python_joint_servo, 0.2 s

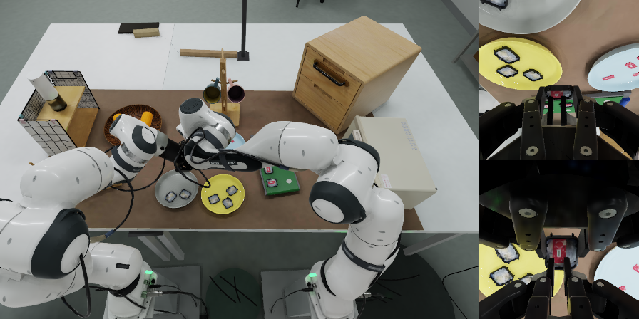R joints 35 18 16 -101 -9 118 -33, 395 116 129, 1 -1 -100, 100 2 1, 13. L joints -8 -17 -11 -149 -60 129 -66, 398 145 128, 2 -65 -76, 100 2 1, 37. Camera -156 -12 1037, 53 -2 -85, -1 -100 2
right.servo_j([0.618, 0.317, 0.283, -1.756, -0.161, 2.062, -0.579])
right.gripper.move(0.013)
left.servo_j([-0.137, -0.290, -0.197, -2.607, -1.040, 2.253, -1.159])
left.gripper.move(0.037)

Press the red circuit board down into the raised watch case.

right.servo_j([0.605, 0.283, 0.288, -1.766, -0.138, 2.037, -0.597])
right.gripper.move(0.000)
left.servo_j([-0.132, -0.289, -0.194, -2.628, -1.037, 2.257, -1.153])
left.gripper.move(0.000)
